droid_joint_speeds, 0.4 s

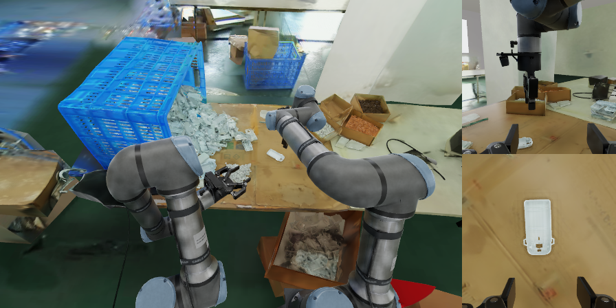R joints -77 -122 -77 -71 90 -41, 707 -227 139, 0 0 -100, 80 -60 0, 64. L joints -70 -127 -144 91 20 0, 450 4 223, 64 -77 0, -77 -64 0, 71. Camera -61 47 982, 63 1 -78, 5 -100 2

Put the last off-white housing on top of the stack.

[0.00, -0.01, -0.01, 0.02, 0.00, 0.00, 0.27, 0.00, 0.00, 0.00, 0.00, 0.00, 0.00, 0.20]
